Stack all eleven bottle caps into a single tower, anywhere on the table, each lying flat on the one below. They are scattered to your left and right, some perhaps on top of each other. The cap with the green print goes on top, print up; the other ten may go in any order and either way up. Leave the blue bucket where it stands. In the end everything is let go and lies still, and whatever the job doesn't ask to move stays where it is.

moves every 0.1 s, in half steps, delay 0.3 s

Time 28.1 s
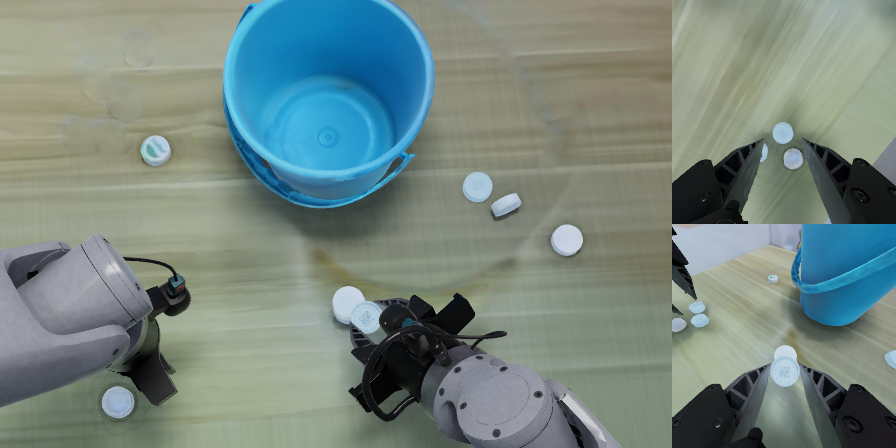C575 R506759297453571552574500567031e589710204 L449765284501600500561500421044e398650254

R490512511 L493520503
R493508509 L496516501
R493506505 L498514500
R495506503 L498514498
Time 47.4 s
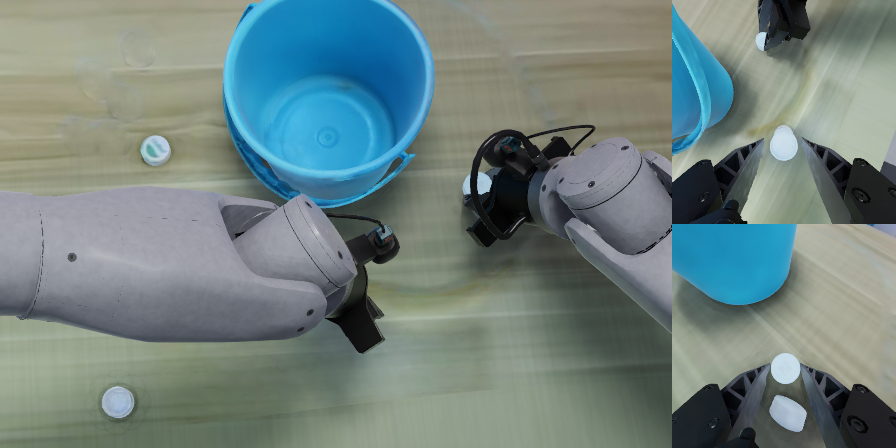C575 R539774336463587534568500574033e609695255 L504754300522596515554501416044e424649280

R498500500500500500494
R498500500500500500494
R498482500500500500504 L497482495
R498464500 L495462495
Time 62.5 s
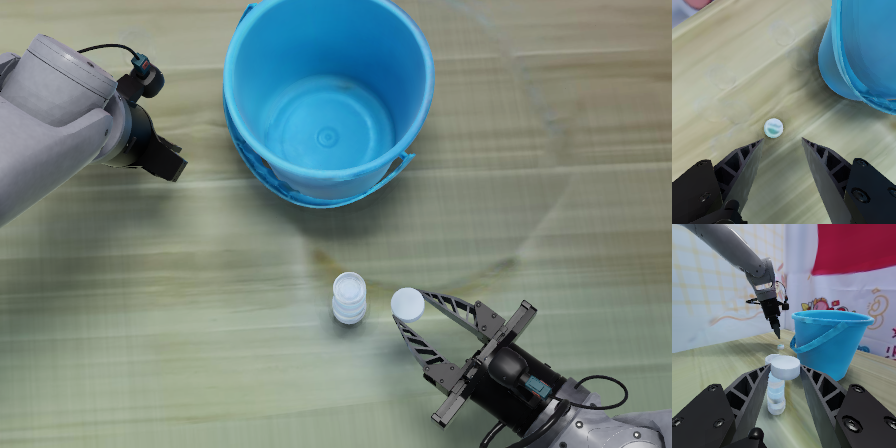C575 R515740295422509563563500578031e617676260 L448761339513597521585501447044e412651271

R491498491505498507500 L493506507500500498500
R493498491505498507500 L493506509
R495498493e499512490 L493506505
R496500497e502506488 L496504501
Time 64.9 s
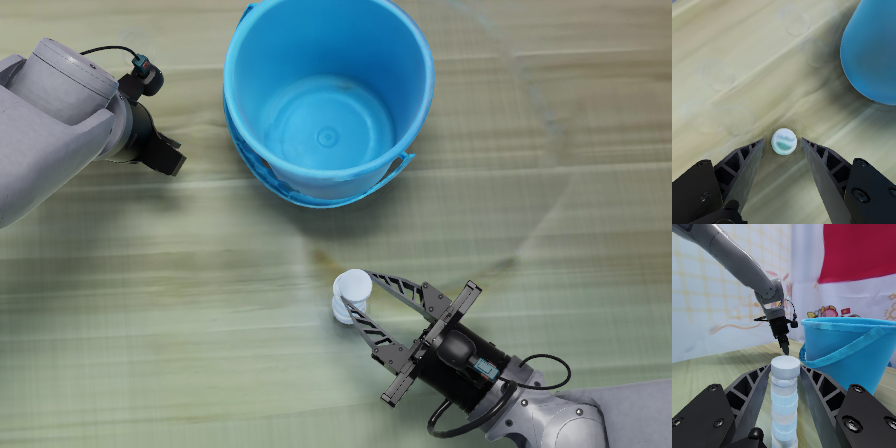C575 R503742300421501561561500579031e610687264 L447772344514597522585500447044e417658275

R498506500 L502508502
R498508500 L504508503
R498504500500500500514 L502504502500500500494
R498502500500500502513e501506490 L502502500500500500494
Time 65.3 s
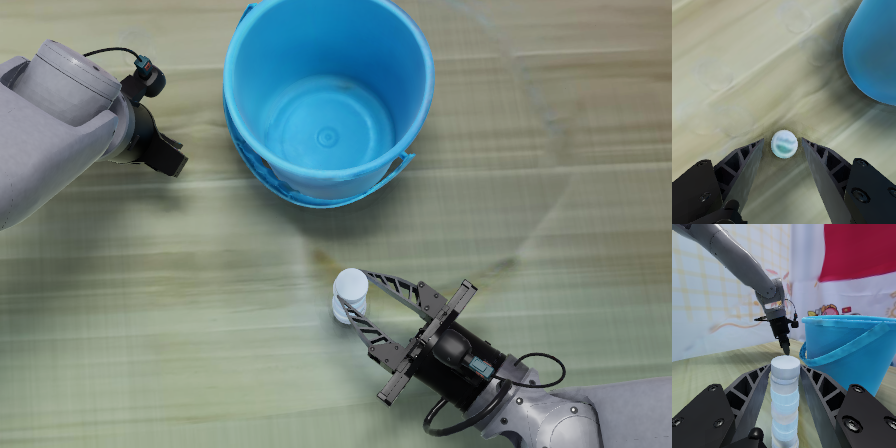C575 R503743300421501561561500579031e609688264 L448773344514597522585500447044e417659275

R498500500500500502508e501506490 L502502500502500500488
L502500500502500500488
L500500498500500500488
L500500500500500500488
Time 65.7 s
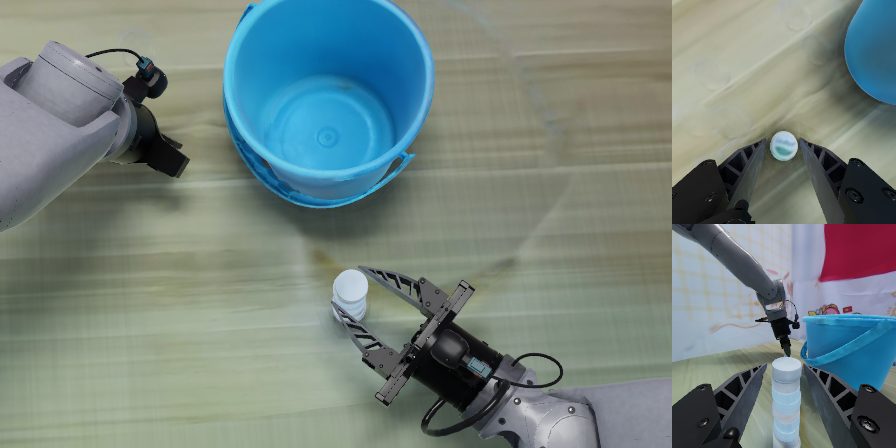C575 R502744300421500561561501579042e608689264 L448774344513597522585500447035e418660276

L500500500500500500494
R508492497 L500478500500500500494
R516484490 L500456498500500500494
R520478489 L508442489500500500504
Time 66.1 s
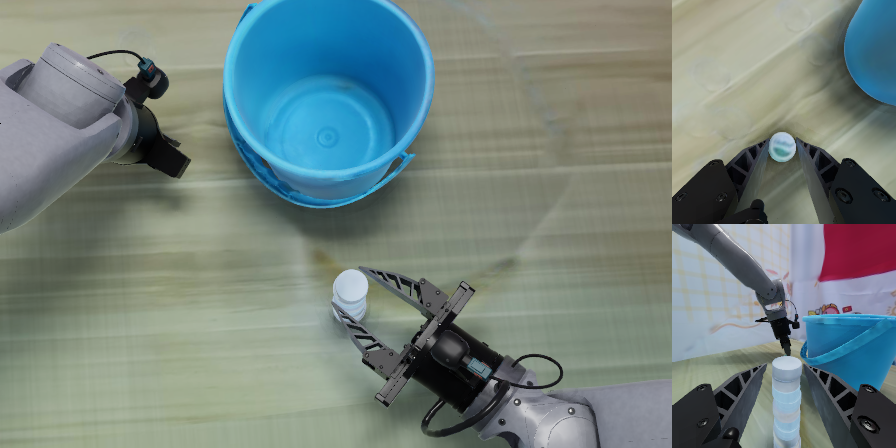C575 R502744300421500561561501579042e609688263 L448774344513597522585501447031e417659275

R524478489 L518440476
R527480498 L530450460
R528484504 L535458451
R527486508 L538464447
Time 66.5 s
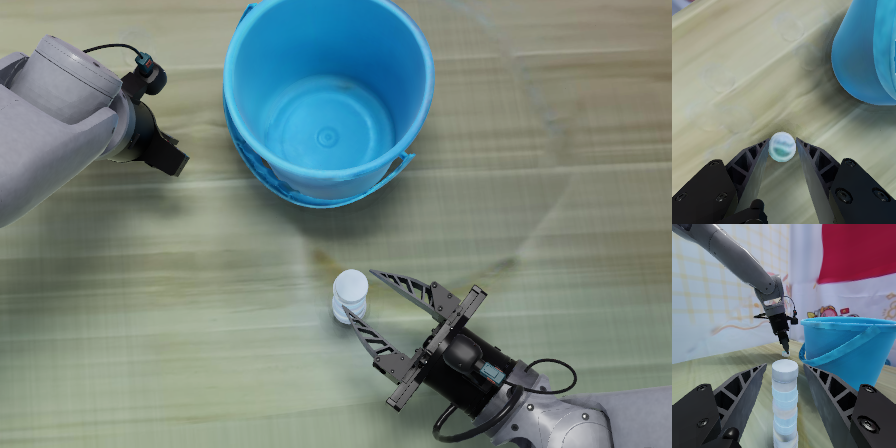C575 R505741299421500561561501579042e611686262 L449767342513597521584500446031e415655273

R529490512e519480480 L538466449e470490469
R534492519e519480479 L538468445e474494472
R539494522 L541472441
R526498514 L525482465
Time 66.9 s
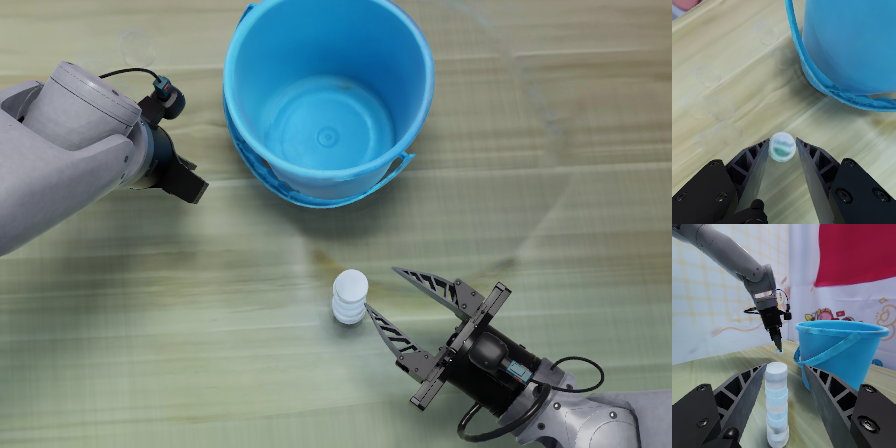C575 R510738299420500561561501580042e615681259 L456759332513597522585501447031e409650269

R525498520 L525480467
R531496525 L531474456
R540498530 L542470445
R525498520 L527480469
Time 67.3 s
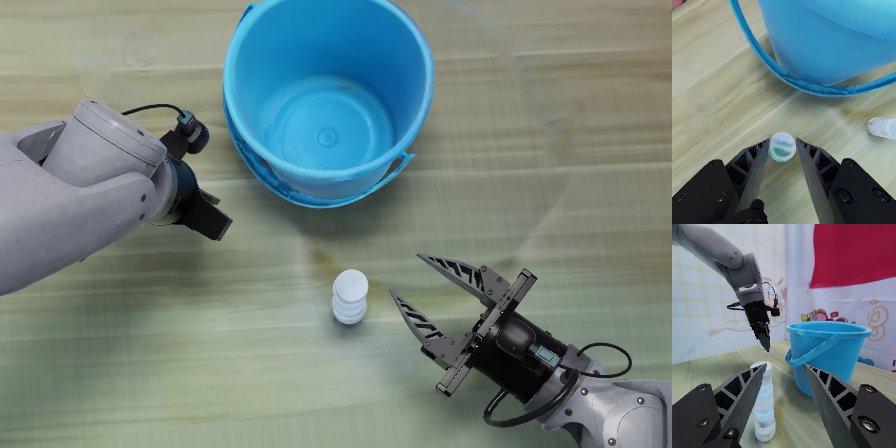C575 R517737303420500561561502579042e618677257 L462755321513597521585501447031e405648264

R525498520 L529480470
R531498525e508492485 L538474461
R540500532e510490483 L550470451
R528502518 L530480472
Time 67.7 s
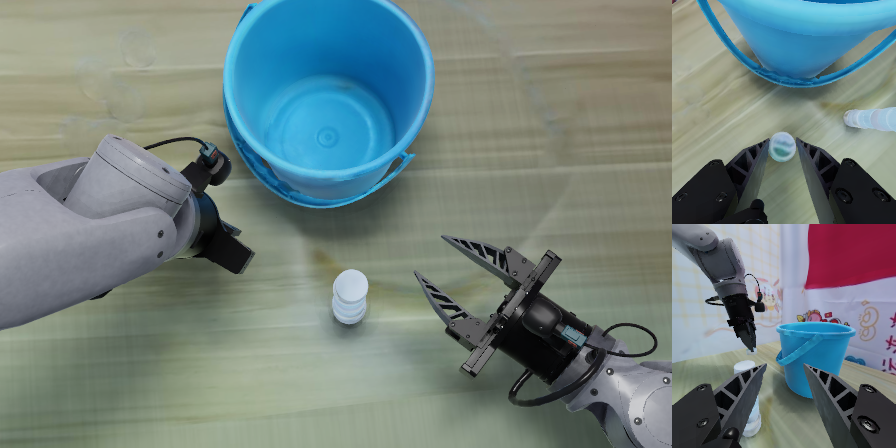C575 R523736307420500561561501579042e620675256 L468751313513597521585500447031e404647263

R526502516 L534480475
R531498523 L545474468
R540498532 L560470460
R538498530 L561470466e523504525
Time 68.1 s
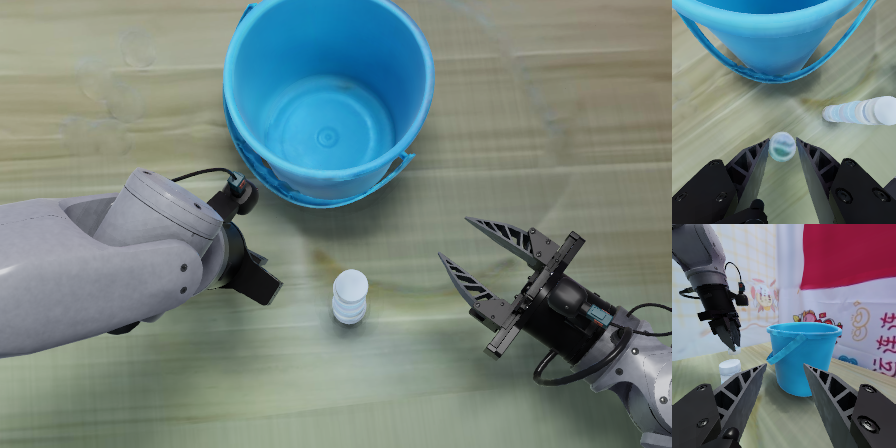C575 R528736311420500561561501580042e621673254 L475747305513597521585500447031e405646264

R533498527 L559474472e525506526
R527498522 L554480475
R522498517e504502488 L543484480
R513500510e504504486 L524490487
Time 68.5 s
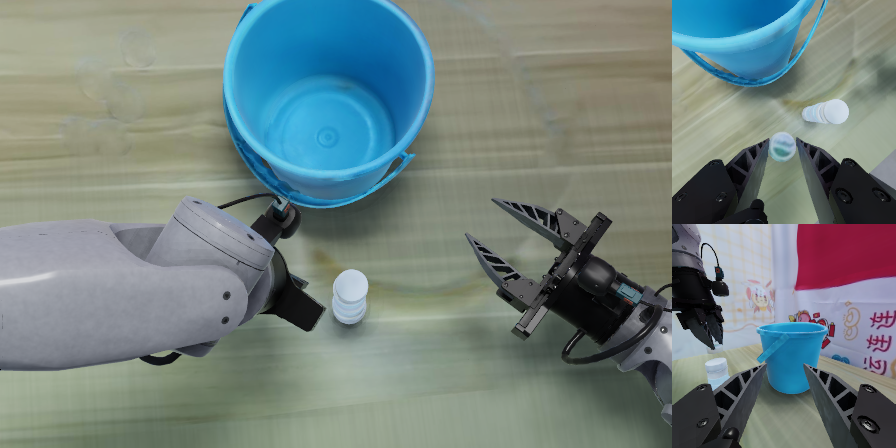C575 R535736317421500561561501579042e621671254 L486742299513597522585500447031e408645267

R511506506 L520492491
R511504506 L521490493
R511500508 L521490493
R509500507 L517492494
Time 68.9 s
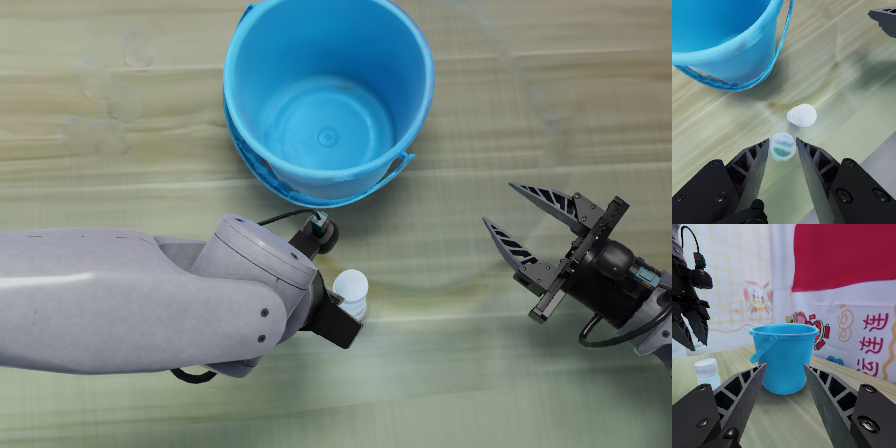C575 R539736320421500561561501579042e622671252 L493739295513597522585500447031e413645272

R507498507 L515492494
R505498507 L513492496
R505496507 L510494497
R505496507 L510494497
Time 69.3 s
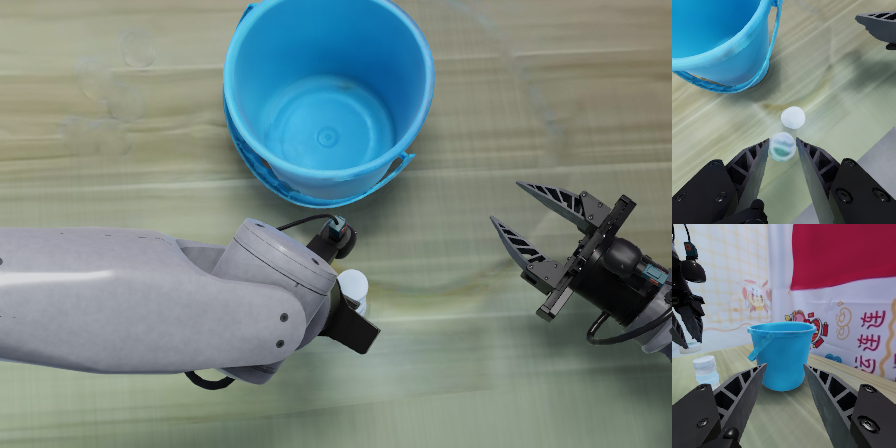C575 R540736321421500561561501579042e622671252 L497738294514597521585500447031e416645274

R505498507e502506488 L510494497
R503498505e502506488 L508494497
R504506499 L504496499
R502506498
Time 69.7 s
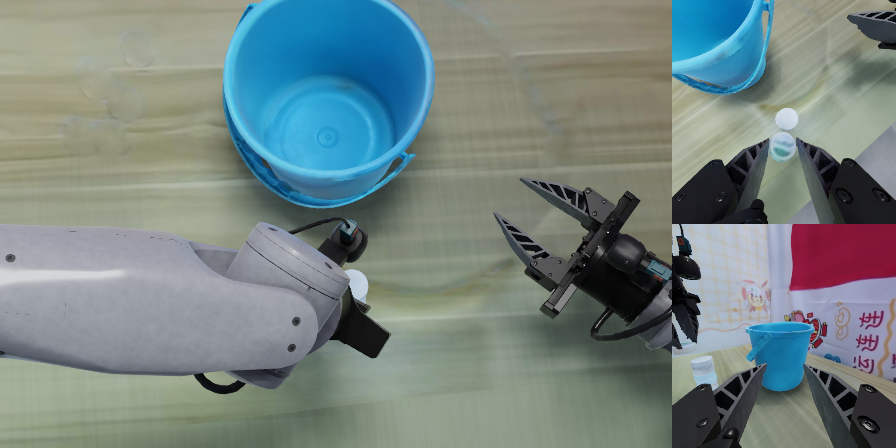C575 R541735322420499561561500580042e622671252 L499737293514597521585500447031e417645275

hold
hold
hold
hold
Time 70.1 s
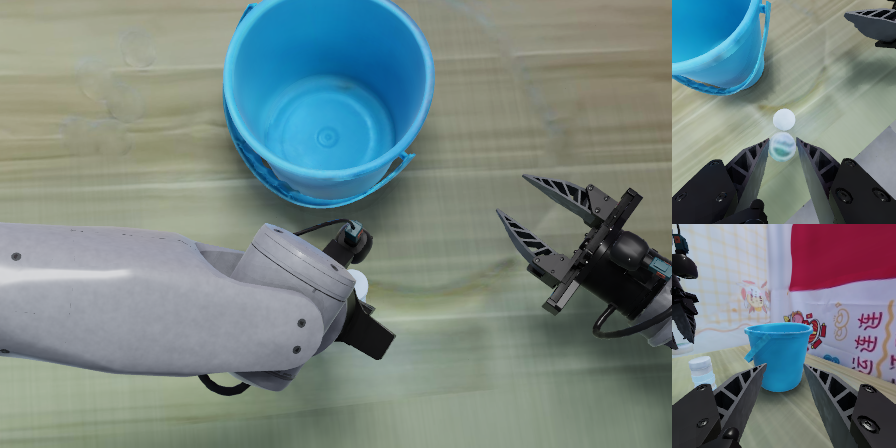C575 R542736322421500561561501579042e622672251 L499737293514597521584500447031e418644276

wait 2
L512504516
L524510532
L524518532
L519522523
L510520512
L504518503
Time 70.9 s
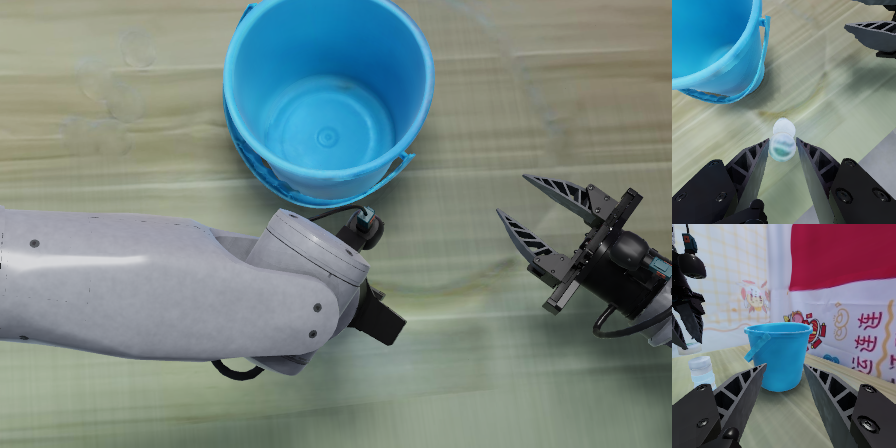C575 R542736322421500561561501579042e622672251 L502738297513597522584501447031e421645278

L500512498498500500514
L498506498498500500514
L498504500500500500508
L498504500
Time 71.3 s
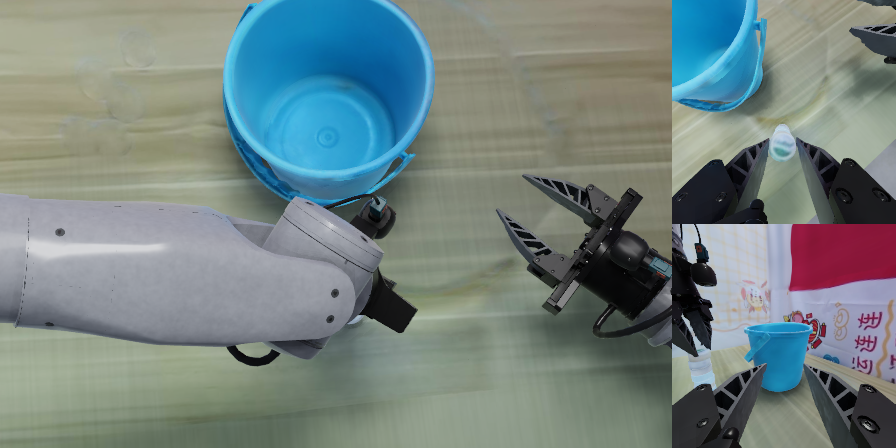C575 R542736322421500561561501579042e622672251 L504741300514597522584500446035e423647279

L498504498
L498504498
L497484495
L495464493
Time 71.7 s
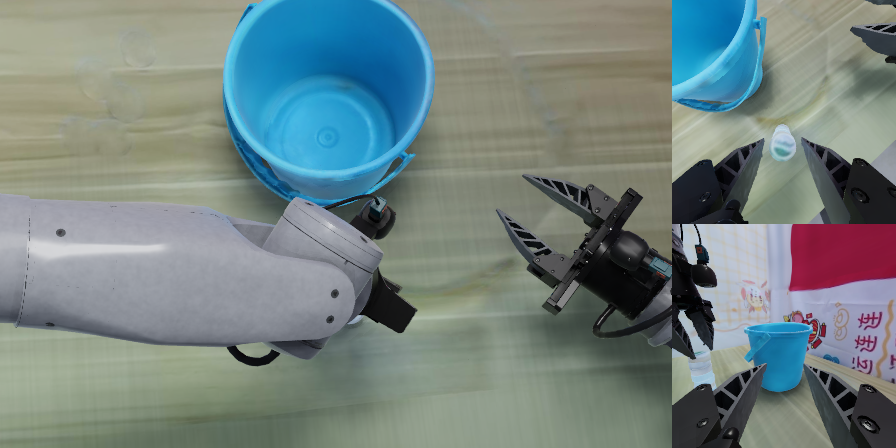C575 R542736322421500561561501579042e622672251 L504741300514597522584501446044e423646279

L478456499
L462460499e454486467
L446472498e442496455
L442482498
L448488499
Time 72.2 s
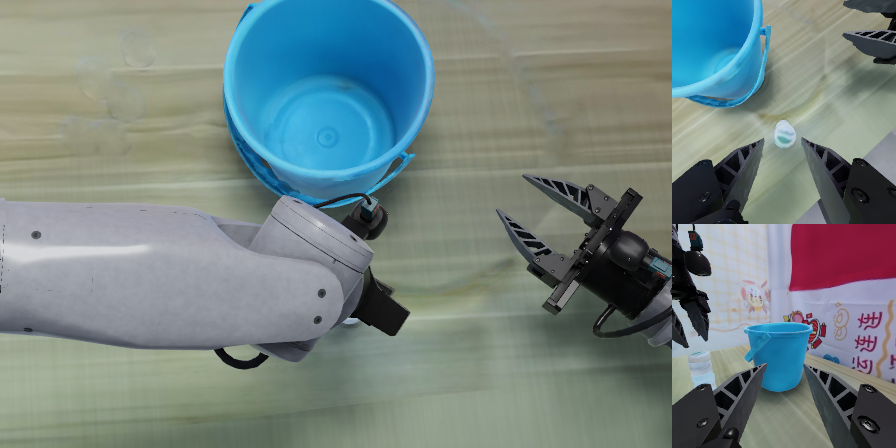C575 R542736322421500561561501579042e622672251 L501735298514597522584500446044e419644276

L458492500
L476496501
L480498499
L478498497
